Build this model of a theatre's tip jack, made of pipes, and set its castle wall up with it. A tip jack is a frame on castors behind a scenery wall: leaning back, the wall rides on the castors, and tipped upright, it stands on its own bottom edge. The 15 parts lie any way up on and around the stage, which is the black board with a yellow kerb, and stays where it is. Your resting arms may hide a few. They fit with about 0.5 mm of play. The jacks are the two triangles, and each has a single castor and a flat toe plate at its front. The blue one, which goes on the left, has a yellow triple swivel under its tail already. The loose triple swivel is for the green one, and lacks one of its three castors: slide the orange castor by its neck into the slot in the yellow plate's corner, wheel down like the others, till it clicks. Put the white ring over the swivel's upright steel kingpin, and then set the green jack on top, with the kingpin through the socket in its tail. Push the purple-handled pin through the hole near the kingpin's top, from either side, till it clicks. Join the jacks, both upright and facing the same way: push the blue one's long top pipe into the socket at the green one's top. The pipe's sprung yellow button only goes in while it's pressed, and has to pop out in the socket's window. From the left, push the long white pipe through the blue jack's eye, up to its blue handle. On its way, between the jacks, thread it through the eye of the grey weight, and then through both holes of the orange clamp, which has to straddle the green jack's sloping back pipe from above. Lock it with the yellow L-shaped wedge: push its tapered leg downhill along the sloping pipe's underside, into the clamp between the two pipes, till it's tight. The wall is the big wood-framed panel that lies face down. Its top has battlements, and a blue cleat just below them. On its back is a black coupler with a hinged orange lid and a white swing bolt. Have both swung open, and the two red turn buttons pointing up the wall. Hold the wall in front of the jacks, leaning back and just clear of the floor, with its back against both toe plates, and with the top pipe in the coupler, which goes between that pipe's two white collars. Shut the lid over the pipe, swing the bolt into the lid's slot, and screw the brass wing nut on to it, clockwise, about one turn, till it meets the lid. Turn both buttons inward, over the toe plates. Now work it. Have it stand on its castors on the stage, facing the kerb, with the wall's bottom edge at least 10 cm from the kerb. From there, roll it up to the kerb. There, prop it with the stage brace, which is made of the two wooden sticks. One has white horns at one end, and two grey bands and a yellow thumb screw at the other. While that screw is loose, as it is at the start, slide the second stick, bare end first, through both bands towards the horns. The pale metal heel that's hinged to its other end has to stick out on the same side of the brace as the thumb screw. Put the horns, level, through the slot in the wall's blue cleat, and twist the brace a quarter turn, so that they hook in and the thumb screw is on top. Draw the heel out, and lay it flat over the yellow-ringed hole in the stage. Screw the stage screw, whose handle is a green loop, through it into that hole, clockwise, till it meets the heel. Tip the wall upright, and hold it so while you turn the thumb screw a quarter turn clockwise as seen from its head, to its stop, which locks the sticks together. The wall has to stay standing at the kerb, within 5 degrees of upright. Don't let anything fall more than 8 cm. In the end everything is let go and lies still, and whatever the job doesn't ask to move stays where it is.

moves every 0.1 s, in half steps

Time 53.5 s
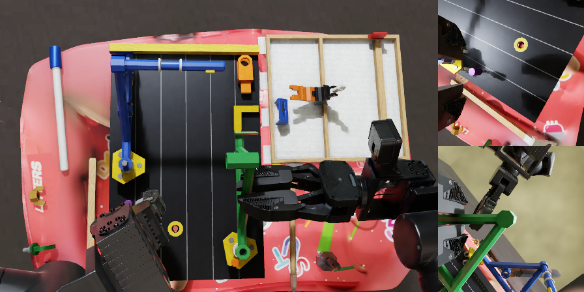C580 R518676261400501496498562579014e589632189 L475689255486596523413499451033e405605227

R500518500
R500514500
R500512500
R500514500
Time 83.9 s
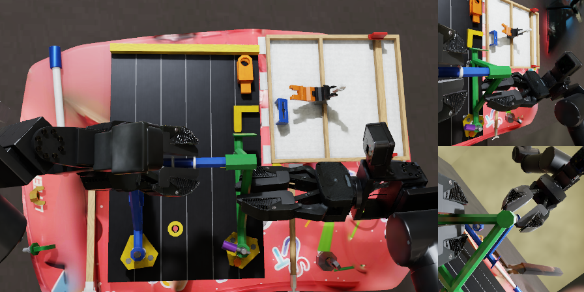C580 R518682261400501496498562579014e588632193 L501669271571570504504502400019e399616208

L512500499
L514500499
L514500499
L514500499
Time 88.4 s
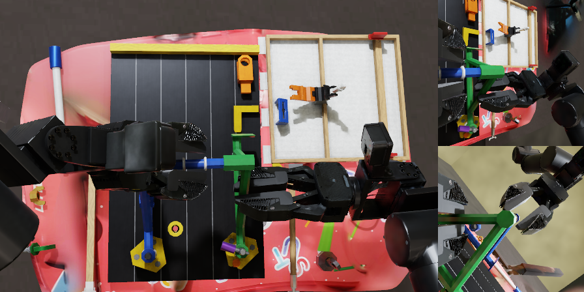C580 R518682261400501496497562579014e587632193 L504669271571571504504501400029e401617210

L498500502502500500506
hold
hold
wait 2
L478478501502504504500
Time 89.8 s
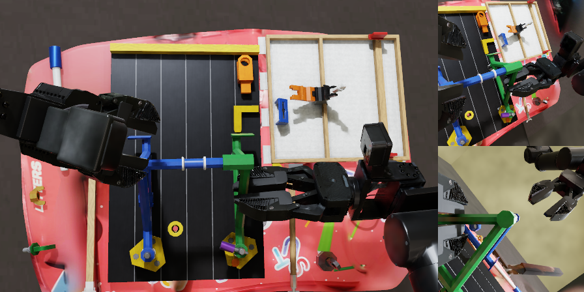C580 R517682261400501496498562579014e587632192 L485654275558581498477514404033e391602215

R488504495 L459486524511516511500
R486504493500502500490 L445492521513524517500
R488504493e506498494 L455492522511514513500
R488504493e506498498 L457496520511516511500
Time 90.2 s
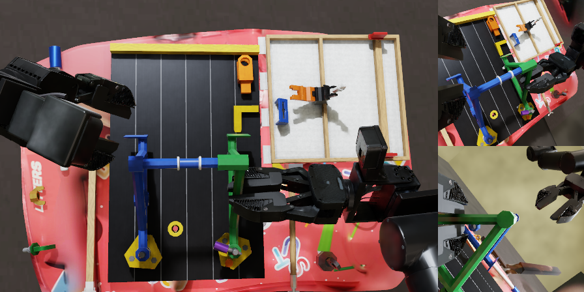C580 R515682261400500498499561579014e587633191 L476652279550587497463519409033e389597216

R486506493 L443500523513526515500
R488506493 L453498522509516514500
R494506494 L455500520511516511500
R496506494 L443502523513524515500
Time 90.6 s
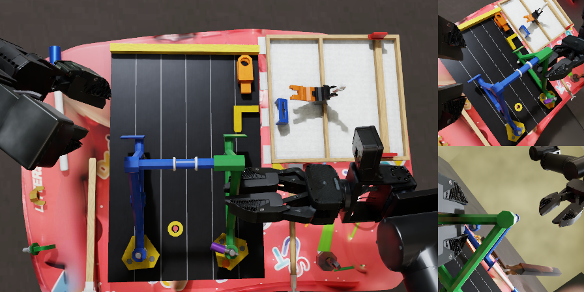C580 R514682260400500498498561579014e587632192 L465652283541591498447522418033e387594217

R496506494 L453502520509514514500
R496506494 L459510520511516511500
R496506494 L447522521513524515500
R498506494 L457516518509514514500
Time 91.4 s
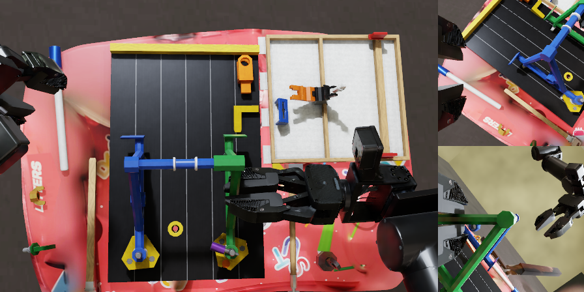C580 R514682260400500498498561579014e587632192 L448662291522597504424520439033e387592218

R498506494 L483554511513524515500e514520505
R496506494 L486546503507518512500e512518503
R496506494 L492546502508518510500
R498506494 L486558509513524515500
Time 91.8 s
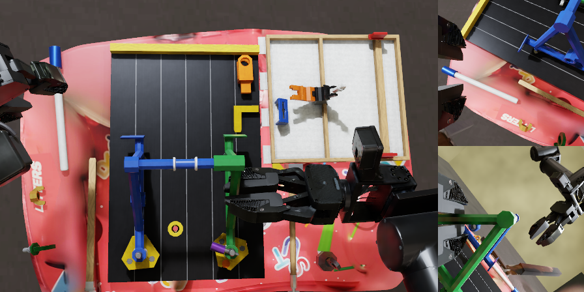C580 R514682260400500498498561579014e587632192 L445672293514599510413517453033e389595219

R498506494 L492548500507516512500
R496506494 L494546500509518512500
R496506494 L486558507513524515500
R498506494 L492548498507518512500
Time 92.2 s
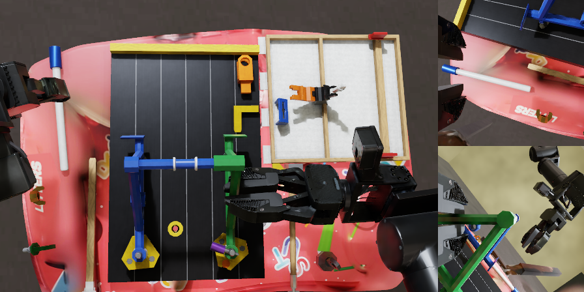C580 R514682260400500498498561579014e587632192 L442682294506599516406511467033e391597220

R498506494 L492546500507516512500
R496506494 L490550506511520513500
R496506494 L494548498509518512500
R498506494 L498540500504512508500
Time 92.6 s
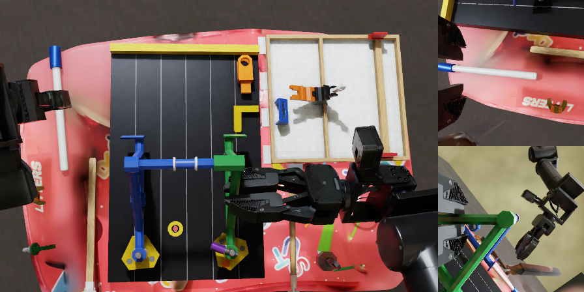C580 R514682260400500498498561579014e587632192 L439691295500597522402505479033e393599220

R498506494 L500534502502508506500
R496506494 L502530502502508504500
R496506494 L502524500502506504500
R498506494 L500520500502504504500
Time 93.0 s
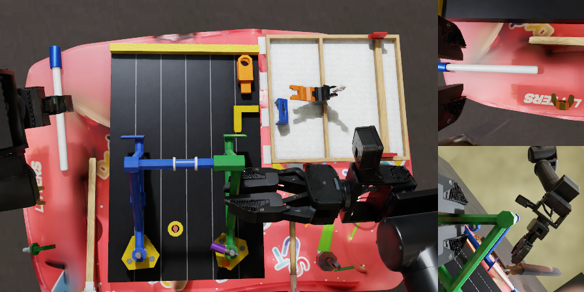C580 R514682260400500498498561579014e587632192 L439697296498597524401502483033e395600221

R498506494 L504516500
R496506494 L502516500502504502500
R496506494 L502516502
R498506494 L502516500502504502500
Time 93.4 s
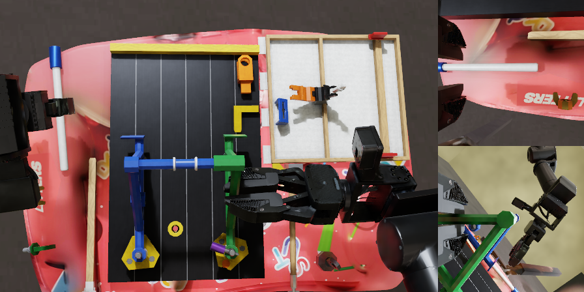C580 R514682260400500498498561579014e587632192 L438700296497597526401501485033e395601221

R498506494 L504510500
R496506494 L506506498
R496506494 L506502500
R498506494 L504500500
R498506494
R496506494
R496506494
R498506494
R498506494
R498506494
R498506494
R496506494
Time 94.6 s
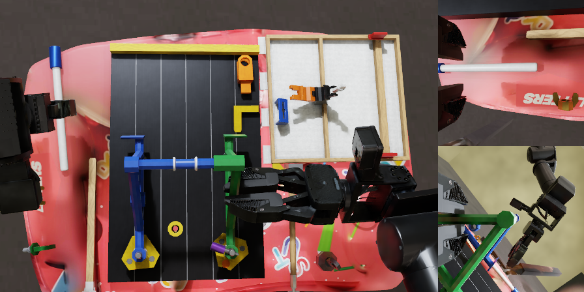C580 R514682260400500498498561579014e587632192 L439701296497596526401501486033e396602221

R498506494
R498506494
R498506494 L502520508
R498506494 L505534512
R498506494 L502528506
R496506494 L500524504
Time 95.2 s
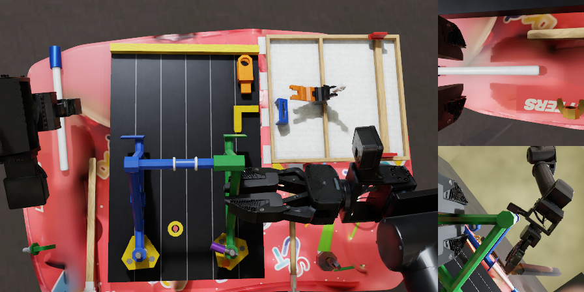C580 R514682260400500498498561579014e587632192 L440705298497596527401501487033e399603222

R498506494 L500524506
R498506494 L500524504
R498506494 L498520504
R498506494 L498514502
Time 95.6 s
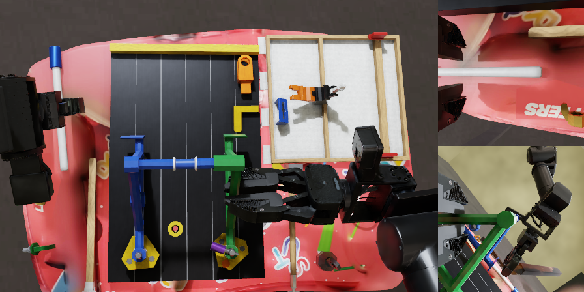C580 R514682260400500498498561579014e587632192 L440709299497596527401501487033e402605224

R498506494 L498512502
R498506494 L498514502
R498506494 L496516502
R498506494 L496518502
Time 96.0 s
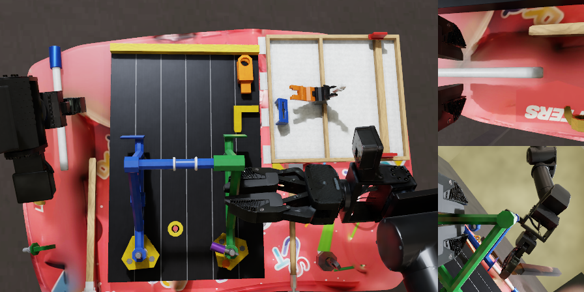C580 R514682260400500498498561579014e587632192 L440712300497596527401501487033e403606225

R498506494 L498512500500500502466
R498506494 L498504498500500502466
R498506494 L498502498500500500476
R498506494 L498502500500500500487
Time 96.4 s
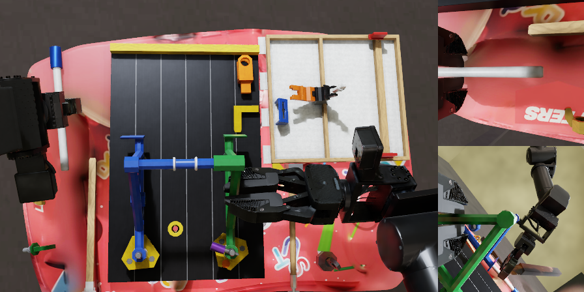C580 R514682260400500498498561579014e587632192 L441713300497596527401500487013e404606225

R498506494 L496502500500500500487
R498506494 L496502498500500500487
R498506494 L496502498
R498506494 L496502498
R498506494 L496502498
R498506494 L496502498
R498506494 L496502498
R498506494 L496502498
R498506494
R498506494
R498506494
R498506494
R498506494
R498506494
R498506494
R498506494 L498470496502492500490
R498506494 L498440492504484498490
R498506494 L509440490509476490490
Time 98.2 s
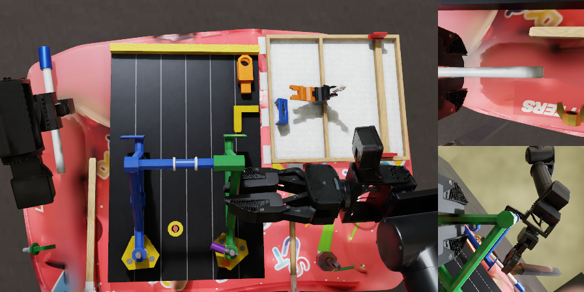C580 R514682260400500498498561579014e587632192 L439706298495596528402501478013e399605221

R498506494 L513456483513470487490
R498506494 L510474465511468487490
R498506494 L512476465511466487490
R498506494 L510478465509466488490
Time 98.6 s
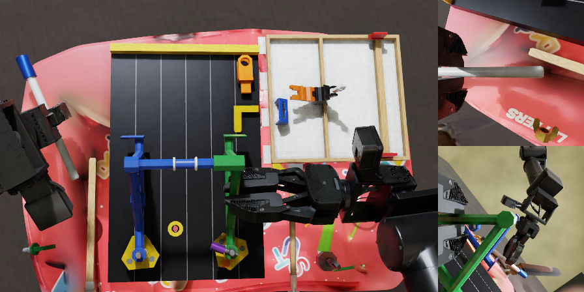C580 R514682260400500498498561579014e587632192 L439701292494593535411511455013e392607210

R498506494 L512480463509468488490
R498506494 L508480464511468487490
R498506494 L510482463511468489490
R498506494 L508482464511468489490
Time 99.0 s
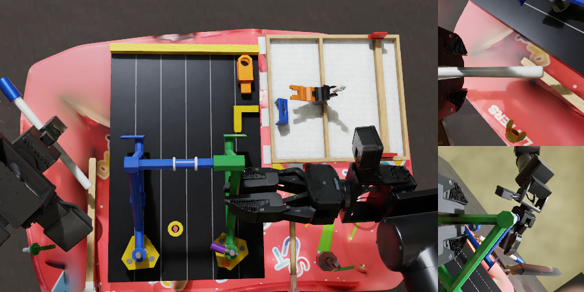C580 R514682260400500498498561579014e587632192 L439697284491591541426521436013e389610201

R498506494 L510482463511468487490
R498506494 L506482464509466488490
R498506494 L510482463509468488490
R498506494 L512482465511468489490
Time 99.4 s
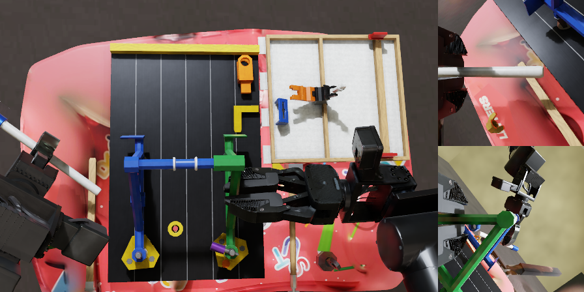C580 R514682260400500498498561579014e587632192 L439694276486588545446531422013e389613194

R498506494 L512484463511468489490e520534463
R498506494 L514486461511468487490
R498506494 L512486461511466487490
R498506494 L512484463511466487490
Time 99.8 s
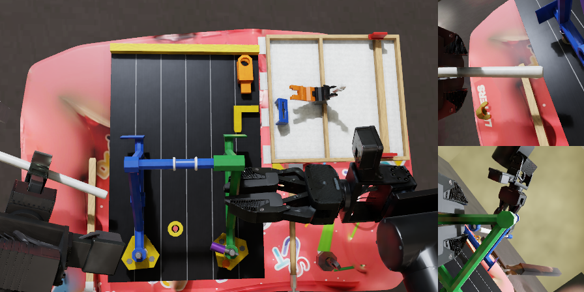C580 R514682260400500498498561579014e587632192 L439691268480585549469541414013e394620187

R498506494 L514486463511468487490
R498506494 L514490465509470488490
R498506494 L514492469507472490490
R498506494 L511492479508480492490
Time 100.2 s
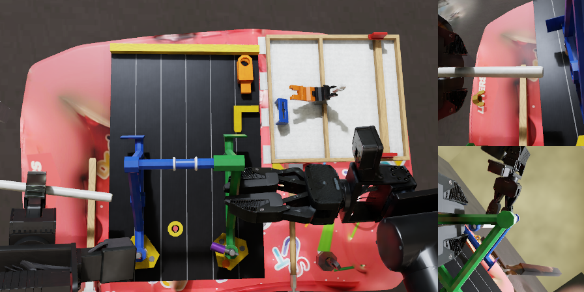C580 R514682260400500498498561579014e587632192 L440689261475583549490548413013e400625182

R498506494 L513502487506488494490
R498506494 L514506493504490496490
R498506494 L516508495504492496490
R498506494 L516506497504492496490e531520476
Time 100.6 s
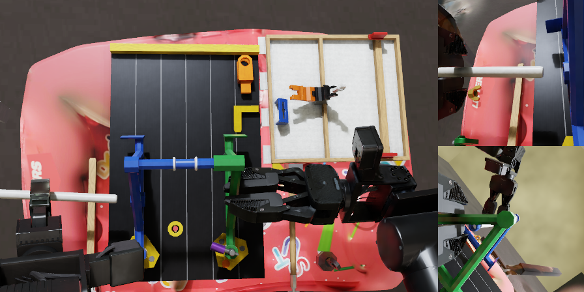C580 R514682260400500498498561579014e587632192 L442691259474583550497551414013e404628179

R498506494 L514506495502492496490e533520472
R498506494 L512508495502492496490
R498506494 L510504500504494498490
R498506494 L508500504
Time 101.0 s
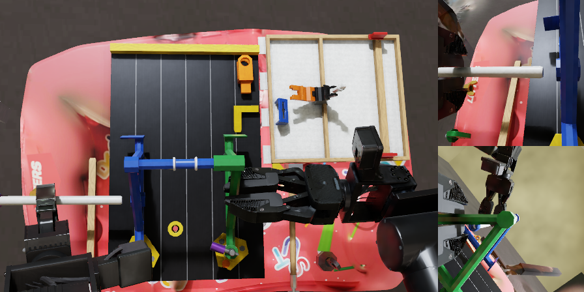C580 R514682260400500498498561579014e587632192 L444692257472582550501552415013e409631175

R498506494 L504498506
R498506494 L504496506
R498506494 L504496506
R498506494 L504496506
R498506494 L504496506
R498506494 L504496506
R498506494 L504496506
R498506494 L502496506
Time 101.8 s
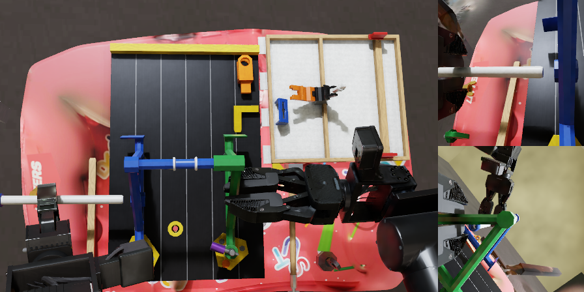C580 R514682260400500498498561579014e587632192 L444692258473582550502552415014e409631175

R498506494 L500498504
R498506494
R498506494
R498506494
R498506494 L506498500
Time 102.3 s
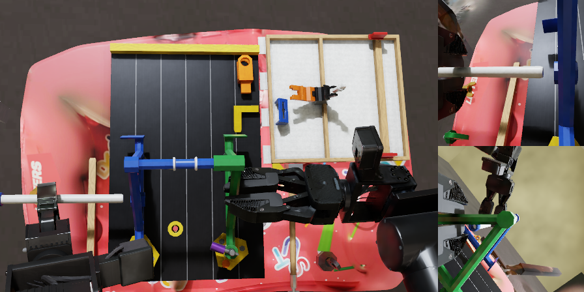C580 R514682260400500498498561579014e587632192 L444692258473582550502552415014e409631176

R498506494 L512498499
R498506494 L516498497
R498506494 L512500497500498500490e519510485
R498506494 L506502498e515506483
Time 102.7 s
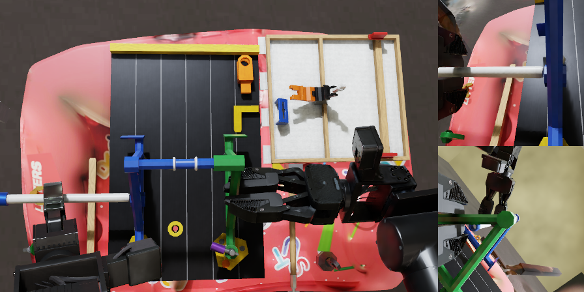C580 R514682260400500498498561579014e587632192 L447691258473582550503553415014e412633175

R498506494 L500504496
R498506494
R498506494
R498506494
R498506494
R498506494
R498506494
R498506494
R498506494
R498506494
R498506494
R498506494
R498506494 L504500500
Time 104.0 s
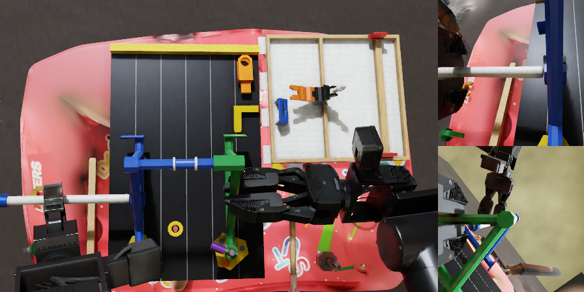C580 R514682260400500498498561579014e587632192 L446692258472582550503553415014e413633174

R498506494 L506500500
R498506494 L508500500
R498506494 L508502500
R498506494 L508500500
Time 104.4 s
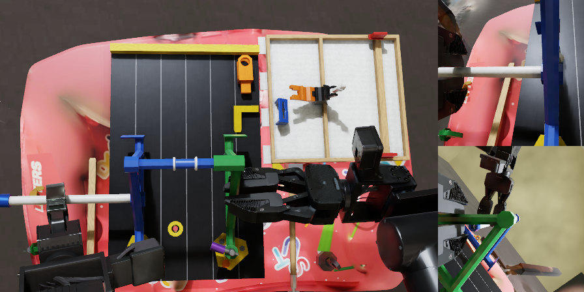C580 R514682260400500498498561579014e587632192 L447692258472582550503553415014e414634173

R498506494 L510500500e509504488
R498506494 L512500499e511504487
R498506494 L510502500
R498506494 L504500500
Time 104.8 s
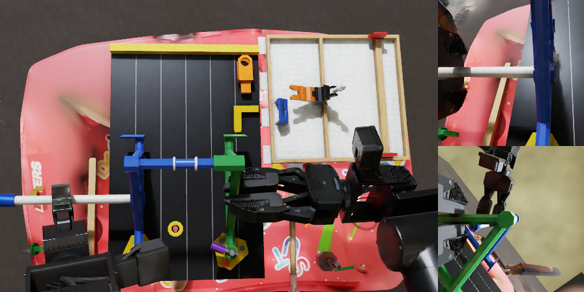C580 R514682260400500498498561579014e587632192 L449692258472582550503553415014e416634172

R498506494
R498504494
R498504494
R498506494
R498506494
R498504494
R498504494
R498506494
R498506494
R498506494
R498504494
R498504494
R498506494 L504500502
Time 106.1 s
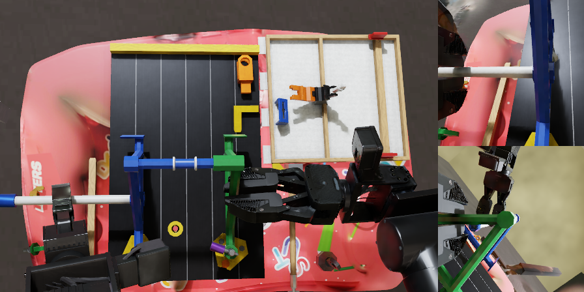C580 R514682260400500498499561579014e587632191 L449692258472582550503553415014e416634172

R498506494 L510500501
R498504494 L514500501
R498504494 L514502501
R498506494 L514502501
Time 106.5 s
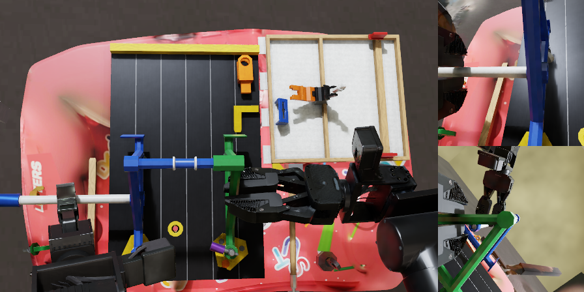C580 R514682260400500498499561579014e587632191 L451692258472582550503553415014e418635173

R498506494 L514500501
R498504494 L514500501
R498504494 L514502501
R498506494 L524500501e528508491
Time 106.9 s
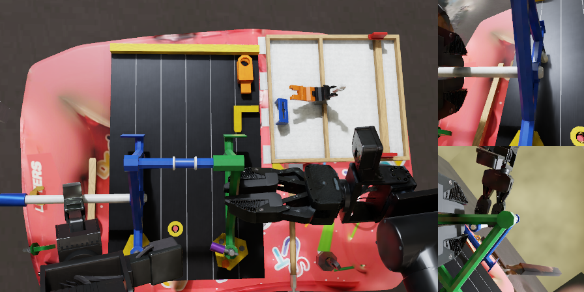C580 R514682260400500498499561579014e587632191 L454692258472582550503553415014e421636173

R498506494 L532500500e538510490
R498504494 L532502498
R498504494 L528502501
R498506494 L524502501
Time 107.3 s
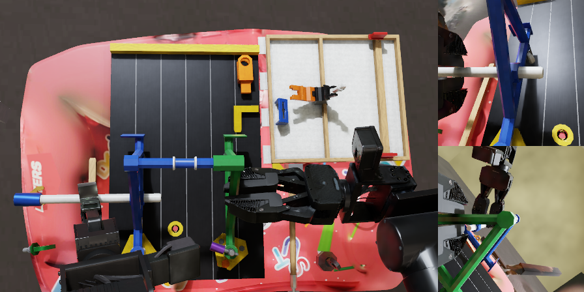C580 R514682260400500498499561579014e587633191 L459692258472582550503553415013e426638172

R498506494 L514502499
R498504494 L512502499
R498504494 L514500499
R498506494 L518500499
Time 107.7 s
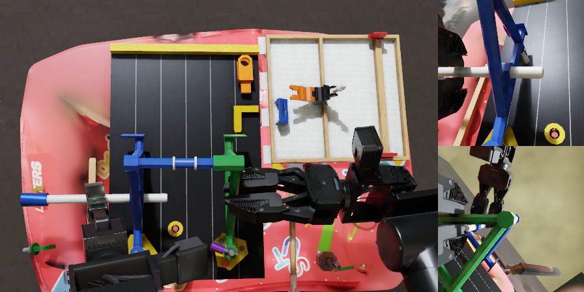C580 R514682260400500498499561579014e587633191 L462692258472582550503553415014e429638172

R498506494 L518502501
R498504494 L516502501
R498504494 L510500500
R498506494 L504500500
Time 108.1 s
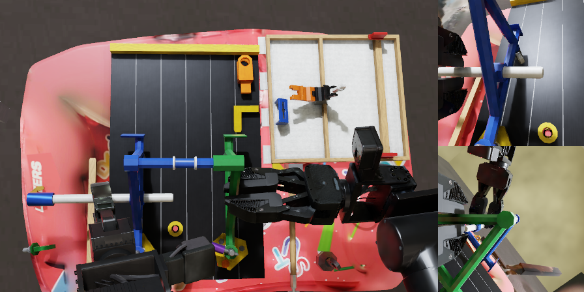C580 R514682260400500498499561579014e587633191 L464692259472582550503553415014e431639172

R498506494
R498504494
R498504494
R498506494
R498506494
R498504494
R498504494
R498506494
R498506494
R498504494
R498504494
R498506494 L502500500500500500517
R498506494 L502500500500500500517
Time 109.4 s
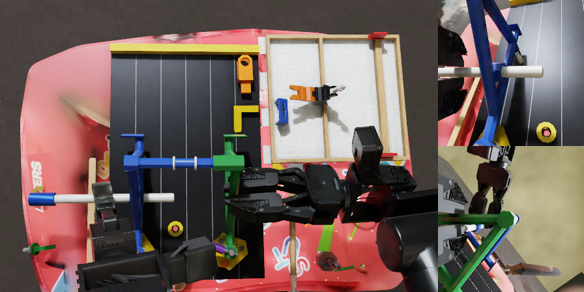C580 R514682260400500498499561579014e587633191 L464692259472582550503553415019e431639172

R498504494 L500500500500500500514
R498504494 L498500500500500502506
R498506494
R498506494
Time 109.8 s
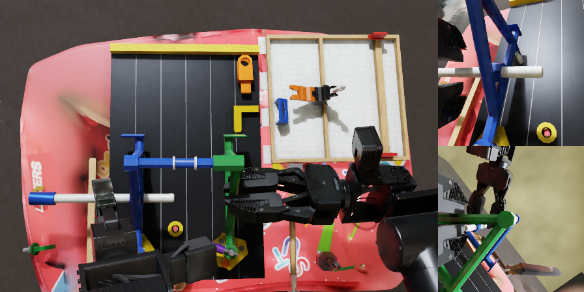C580 R514682260400500498499561579014e588632191 L464692259472582550503553415029e430638172

R498504494
R498504494
R498506494498500498514 L497480488494502490500
R498506494498500498511 L495462476489506481500
R530504493504496496511 L475468485487506475505
R558492497512492497505 L464486494483508473505e420474496
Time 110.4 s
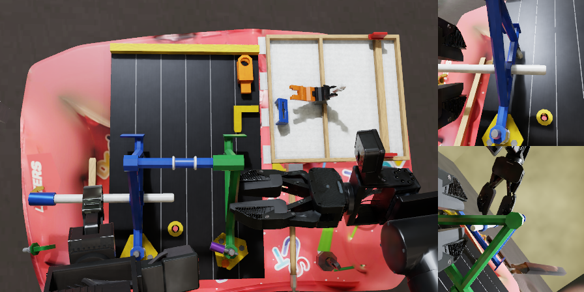C580 R518684259400504496499560580024e589632191 L462687255487590542506543410031e420636172

R546492504510494498500 L468490504489504485500e450482495
R530492499516490495500 L468494502489504483505
R533490488526484491500 L466500498483508471500
R541492486529484489500 L448494507483506471505
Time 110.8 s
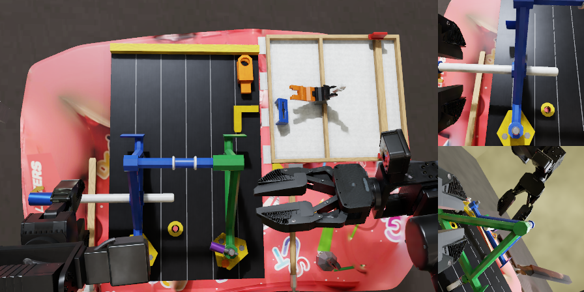C580 R527684257401512489496548587026e594629192 L457687255506595532508531405036e406629172

R537490482529482489500 L450492506481506471500
R535492478529482489506 L450494504481508471505
R535492480529482489506 L448494509483506471500
R537494478529482489507e538474496 L446496507483504471500
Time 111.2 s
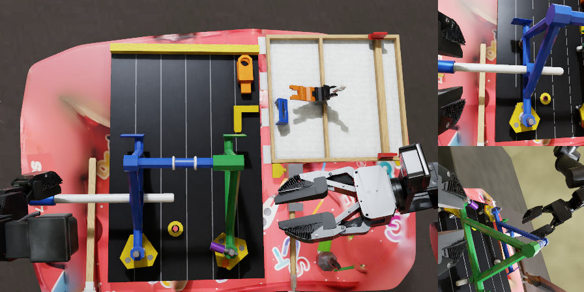C580 R536684253405526481489529595031e600626191 L449686255530594516507515401040e394621171

R537492478529482489500e542470496 L446498507481506471500
R535494474529480487500 L446500507481506473500
R531494474529480489500 L446498511481506473500
R533494476529482489500 L466496510489502485500
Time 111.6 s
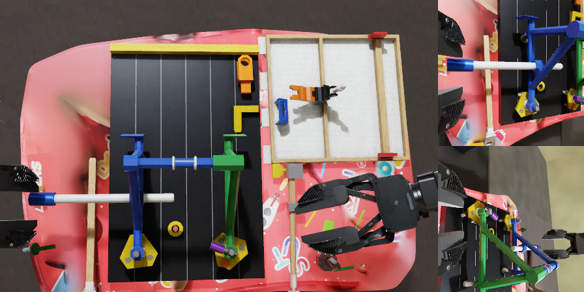C580 R544685248412541476478510597034e607620189 L440687256549587501503500400041e390617172

R535494478529482489500 L483498511
R537492478529482489506
R535494478529482489506
R535494478527482487507
